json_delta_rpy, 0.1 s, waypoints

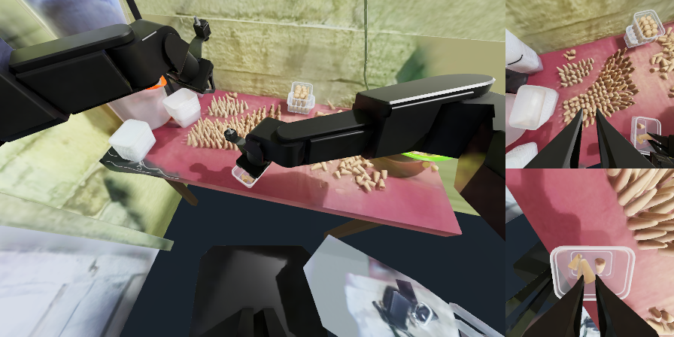R 461 26 46, 12 14 -98, 79 -61 0, 16. L 642 150 192, 51 -27 -82, -47 -88 0, 19. Base. Camera 218 26 465, 51 0 -86, 0 -100 0

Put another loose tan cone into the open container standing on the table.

{"right": {"position": {"x": -1.6, "y": -0.4, "z": -9.1}, "rotation": {"roll": 0.0, "pitch": -0.1, "yaw": 0.1}, "grip": 0.11}, "left": {"position": {"x": -0.4, "y": -0.4, "z": 0.3}, "rotation": {"roll": 0.1, "pitch": -0.3, "yaw": -0.2}, "grip": 0.20}}
